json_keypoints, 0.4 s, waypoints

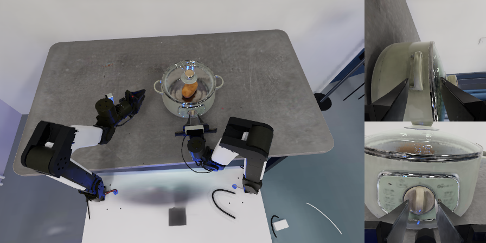R 276 -94 89, 99 3 -13, 3 -100 1, 29. L 368 114 139, 74 -65 -16, 3 -21 98, 36. Camera -148 -31 867, 46 -1 -89, -5 -100 -1
{"right": {"points": [157.2, -96.8, 104.6, 275.5, -69.3, 89.0, 276.8, -118.2, 89.3]}, "left": {"points": [279.0, 191.4, 158.4, 369.2, 107.8, 165.8, 367.3, 119.5, 111.5]}}

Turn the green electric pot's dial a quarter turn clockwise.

{"right": {"points": [161.3, -95.9, 104.7, 279.8, -78.5, 89.1, 280.7, -105.3, 89.1]}, "left": {"points": [278.7, 191.4, 158.9, 368.9, 107.8, 165.9, 367.0, 119.7, 111.7]}}
